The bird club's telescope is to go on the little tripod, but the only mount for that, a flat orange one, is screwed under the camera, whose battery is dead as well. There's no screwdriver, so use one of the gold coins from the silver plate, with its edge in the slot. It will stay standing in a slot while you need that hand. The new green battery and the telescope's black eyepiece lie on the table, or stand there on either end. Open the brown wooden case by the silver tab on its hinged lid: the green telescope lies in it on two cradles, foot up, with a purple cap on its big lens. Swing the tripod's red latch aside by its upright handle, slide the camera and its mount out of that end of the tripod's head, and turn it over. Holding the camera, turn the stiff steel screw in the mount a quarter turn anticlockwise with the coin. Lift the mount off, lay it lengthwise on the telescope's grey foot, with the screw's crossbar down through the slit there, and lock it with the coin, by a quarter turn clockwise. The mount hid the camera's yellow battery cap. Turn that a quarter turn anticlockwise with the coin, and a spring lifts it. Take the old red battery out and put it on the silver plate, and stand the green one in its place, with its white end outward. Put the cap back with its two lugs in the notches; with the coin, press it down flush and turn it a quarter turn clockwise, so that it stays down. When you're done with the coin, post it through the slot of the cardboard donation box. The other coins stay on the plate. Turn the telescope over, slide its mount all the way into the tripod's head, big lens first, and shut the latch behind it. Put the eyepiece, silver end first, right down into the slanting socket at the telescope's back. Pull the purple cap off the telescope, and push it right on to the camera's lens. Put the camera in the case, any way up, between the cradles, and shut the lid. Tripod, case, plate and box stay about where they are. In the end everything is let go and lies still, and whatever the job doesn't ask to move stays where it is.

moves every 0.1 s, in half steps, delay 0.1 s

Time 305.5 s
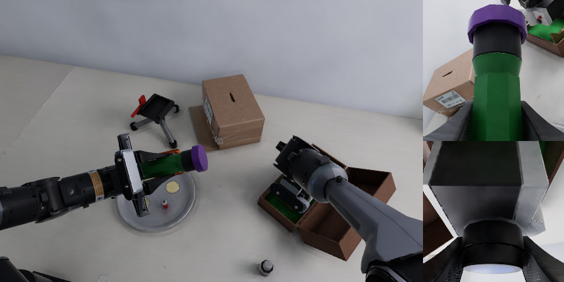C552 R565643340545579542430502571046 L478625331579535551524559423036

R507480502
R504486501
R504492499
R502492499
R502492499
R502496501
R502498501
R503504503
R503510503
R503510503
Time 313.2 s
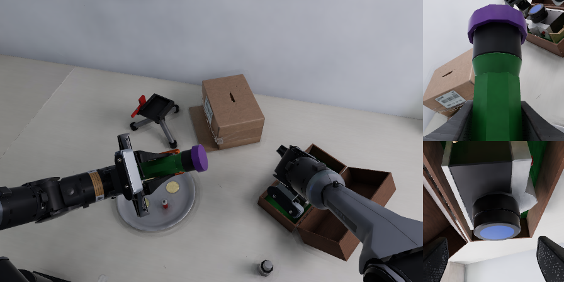C552 R564647338544579542436494577076 L478625331579535551524559423036

R496474478511540534500
R496476478511542534500
R494476479512542536500
R492474479512542536500
R490474480512542536500
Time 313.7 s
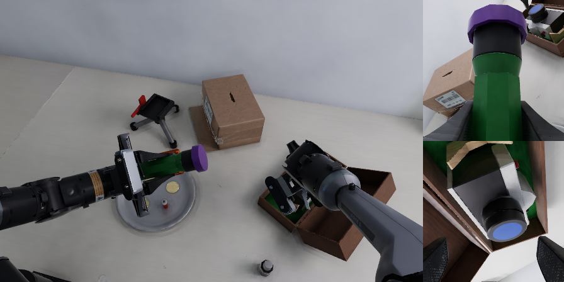C552 R563646332536586537460478589076 L478625331579535551524559423036

R487476481512540536500
R485476481512540536500
R483476482510540537500
R480478480508540537500
R478480481506540538500
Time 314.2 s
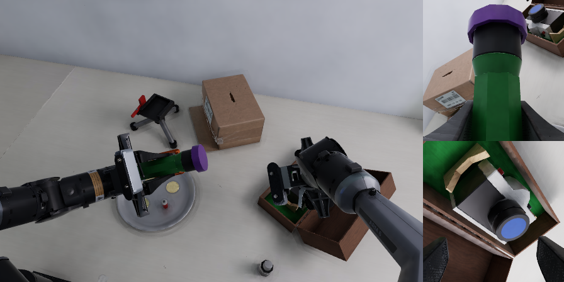C552 R560644329525591534492467594076 L478625331579535551524559423036

R476480481506540538500
R473478483504540538500
R471478483504540538500
R469476484504540538500
R467476486505540540500
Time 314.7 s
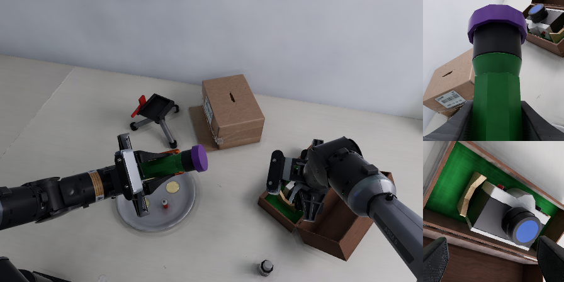C552 R554642325512594531526467591076 L478625331579535551524559423036

R465476487503538541500
R463476487500538539500
R461476488498538540500
R460474488499538542500
R458472491499536542500
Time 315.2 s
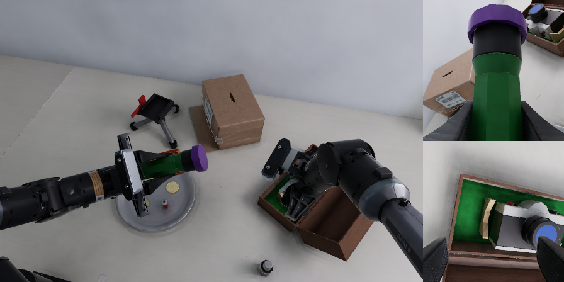C552 R547640323496595530556477580076 L478625331579535551524559423036

R456472491497536542500
R454474492494534541500
R454472490492534541500
R452470492492534541500
R450470493492534541500
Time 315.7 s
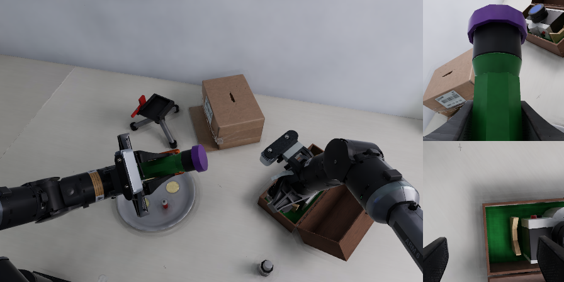C552 R538637322479593529578498563076 L478625331579535551524559423036

R451470495491534542500
R451468495489532542500
R449466495487532545500
R449464497487530543500
R449464497487530543500
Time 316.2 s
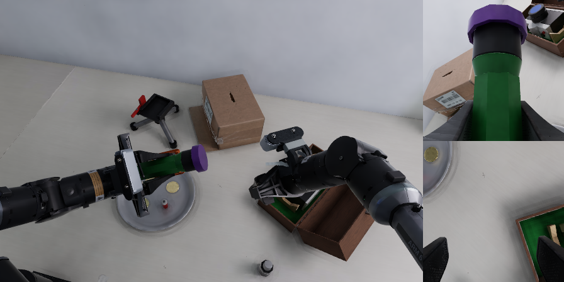C552 R528633321460587529588527539076 L478625331579535551524559423036

R450462499485528543500
R450462499485528543500
R450460499483526544500
R451462501481526544500
R451460503480526543500
